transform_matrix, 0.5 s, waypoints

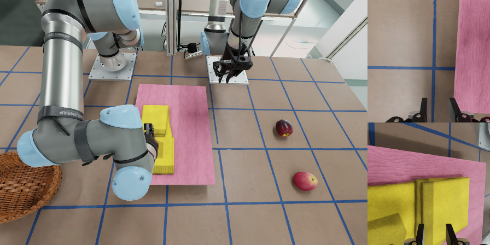R 542 -70 142, -72 -2 -70, -70 -2 72, 28. L 309 238 219, -1 0 -100, 2 -100 0, 28. Camera 812 22 706, -50 6 -87, 2 100 6
right matrix: 0.028 -0.695 -0.718 0.542 -1.000 -0.016 -0.024 -0.070 0.005 0.719 -0.695 0.142; gripper: 0.028
left matrix: 1.000 0.022 -0.006 0.309 0.022 -1.000 0.004 0.238 -0.005 -0.004 -1.000 0.219; gripper: 0.028

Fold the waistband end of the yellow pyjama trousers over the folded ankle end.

right matrix: 0.027 -0.969 -0.244 0.634 -1.000 -0.026 -0.008 -0.065 0.001 0.245 -0.970 0.170; gripper: 0.039
left matrix: 1.000 0.022 -0.005 0.309 0.022 -1.000 0.005 0.238 -0.005 -0.005 -1.000 0.219
